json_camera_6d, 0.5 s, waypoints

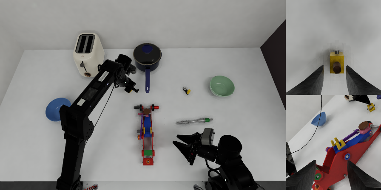R 136 178 637, -86 -25 44, 50 -32 80, 42. L -81 -44 863, 17 24 96, 79 55 -28, 26. Camera 805, -1 -44 -90
{"right": {"position": [0.136, 0.178, 0.637], "rotation": [0.058, -0.914, -0.401, 0.503, -0.320, 0.802], "gripper": 0.042}, "left": {"position": [-0.081, -0.044, 0.863], "rotation": [0.595, -0.798, 0.097, 0.786, 0.552, -0.280], "gripper": 0.026}}

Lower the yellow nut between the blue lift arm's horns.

{"right": {"position": [0.136, 0.178, 0.637], "rotation": [0.058, -0.914, -0.401, 0.503, -0.320, 0.803], "gripper": 0.043}, "left": {"position": [-0.079, -0.040, 0.870], "rotation": [0.598, -0.795, 0.102, 0.783, 0.553, -0.284], "gripper": 0.022}}
